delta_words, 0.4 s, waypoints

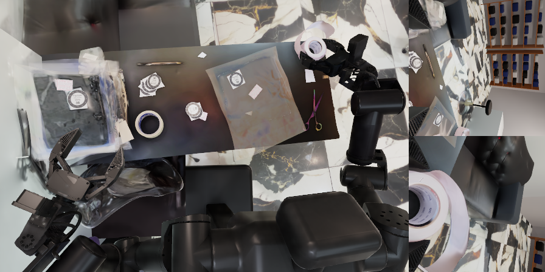R 480 841 412, -42 58 70, 86 0 51, 96. L -188 588 49, 39 28 88, 92 -3 -39, 103. Camera 866, 9 99 8, 100 -9 0

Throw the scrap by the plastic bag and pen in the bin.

R right 25 up 52 near 42 open 7
